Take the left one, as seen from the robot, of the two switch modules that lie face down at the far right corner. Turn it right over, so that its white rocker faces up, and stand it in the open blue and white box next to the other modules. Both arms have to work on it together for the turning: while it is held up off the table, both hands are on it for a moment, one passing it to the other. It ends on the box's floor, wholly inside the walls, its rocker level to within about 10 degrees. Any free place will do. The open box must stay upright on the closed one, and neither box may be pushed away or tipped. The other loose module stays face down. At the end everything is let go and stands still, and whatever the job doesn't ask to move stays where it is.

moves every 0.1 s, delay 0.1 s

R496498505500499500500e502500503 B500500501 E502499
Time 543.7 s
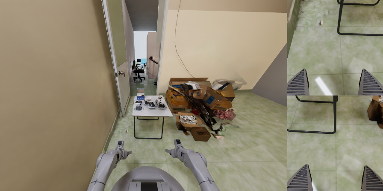C530 R570714353502585552600499499119e556610233 L456716351503586551600498498119e441610232 E500530

R486491519502494501500e506502510
R472481538504488503500e513503520
R464472552506484503500e520503531
R460464560507480502500e527501540
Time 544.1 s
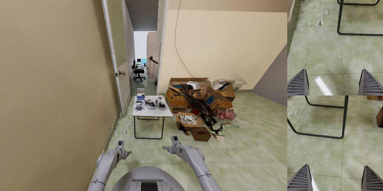C530 R561709362492584554599502511119e560611239 L456716351503586551600498498119e441610233 E500530

R461459560506476500500e533497549
R470456557505475498500e538492556
R487458550503475495500e542485559
R509460543500477492500e546476561
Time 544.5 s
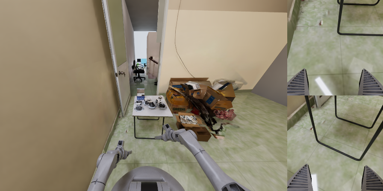C530 R543695382472580553589502545119e573608257 L456716351503586551600498498119e441610233 E500530

R534461536498480490500e549467560
R560460532496485488500e550459555
R582458526494490487500e549452549
R599452520492495488500e548447541
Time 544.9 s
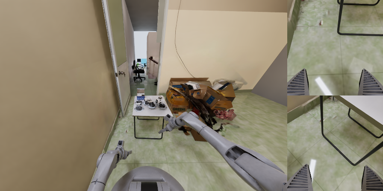C530 R554682391469587538572496569119e592596278 L456716351503586551600498498119e441610233 E500530

R610446513492501489500e547444531
R612440506493506491500e544444520
R608438497493509493500e539447512
R597440491494510495500e533451505
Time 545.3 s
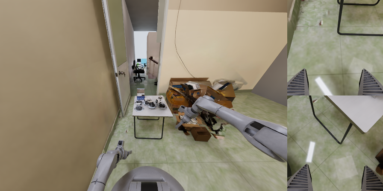C530 R594664391481595525572496570119e609576289 L456716351503586551600498498119e441610233 E500530

R582445488495511498500e527458500
R565452487497511500500e521467497
R546463490499508500500e516476495
R527478492499505500500e509486496
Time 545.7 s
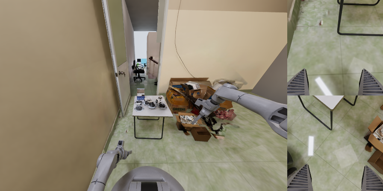C530 R624646384487597519580499560119e619561289 L456716351503586551600498498119e441610233 E500530

R511489498e503494499
R504497500
hold
hold
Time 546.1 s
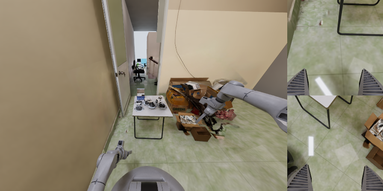C530 R628642383487597519582500557119e621558288 L456716351503586551600498498119e441610233 E500530

hold
L507494509501501499500e500500504
L525476534506502498500e500501517
L552450564511504496500e500502533
L571424585515506495500e500500548
L585402592518508495500e500497559
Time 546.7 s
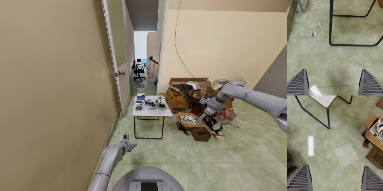C530 R629642383487597519582500557119e621558288 L472702367509580559600494493119e441610242 E500530

L593389584518510495500e500491566
L596384567517512496500e500485568
L592387548516513499500e500480567
L581399528514513501500e500476561
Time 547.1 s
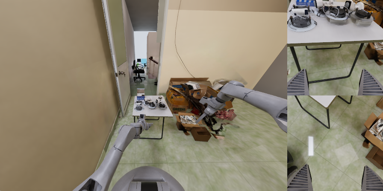C530 R629642383487597519582500557119e621558288 L513660395525564573596489476119e442606266 E500530

L567416513512512503500e500474553
L551436503510510504500e500475543
L535455498507508504500e499479532
L518474499504504503500e499486520
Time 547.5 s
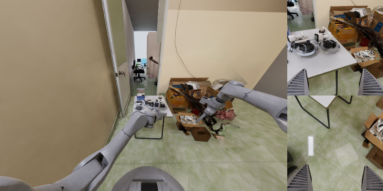C530 R629642383487597519582500557119e621558288 L541630397536554576591496459119e443598285 E500530

L505489501502501502500e500494509
L500497501
hold
hold
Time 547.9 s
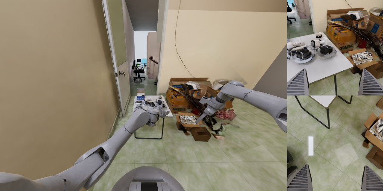C530 R629642383487597519582500557119e621558288 L544625397537553577590499457119e443595290 E500530

hold
B505498503
B509497506
B514495509
B518494509
B520493511
B521493511
